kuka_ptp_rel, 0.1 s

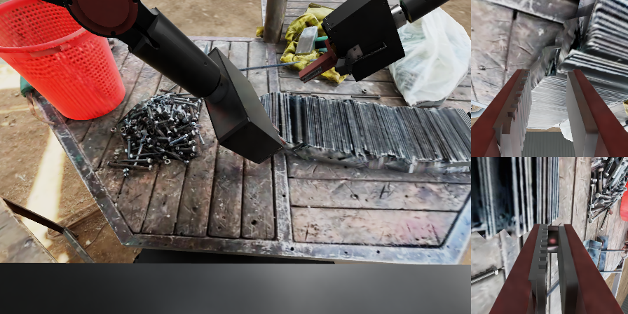R joints 36 76 -47 -65 4 -59 14, 515 -152 117, 0 73 -69, 2 69 73, 5. L joints -58 91 33 -100 21 -26 12, 355 -70 109, 18 -58 -79, 95 30 0, 19. Torso joints 132. Base. Head 0 57. Camera 109 0 417, 55 0 -84, 0 -100 1

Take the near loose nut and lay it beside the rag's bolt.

R: PTP_REL {A1 -0.89, A2 1.25, A3 -1.04, A4 3.75, A5 -0.06, A6 -0.76, A7 1.22}
R: GRIP(1.8)
L: GRIP(19.3)
